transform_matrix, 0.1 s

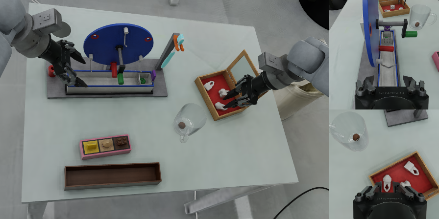R 574 -334 44, 5 29 -96, 98 -18 0, 26. L 638 98 72, 3 -65 -76, -100 -4 -1, 72. Camera 161 195 880, 40 -33 -86, -13 -94 31
right matrix: 0.175 0.983 0.048 0.574 0.941 -0.182 0.285 -0.334 0.289 -0.005 -0.957 0.044; gripper: 0.026
left matrix: 0.028 -0.999 0.034 0.638 -0.763 -0.043 -0.645 0.098 0.646 -0.008 -0.763 0.072; gripper: 0.072

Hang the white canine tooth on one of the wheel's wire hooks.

right matrix: 0.190 0.980 0.054 0.577 0.935 -0.197 0.293 -0.329 0.298 -0.005 -0.954 0.036; gripper: 0.025
left matrix: 0.029 -0.999 0.034 0.638 -0.763 -0.044 -0.645 0.097 0.646 -0.007 -0.763 0.072
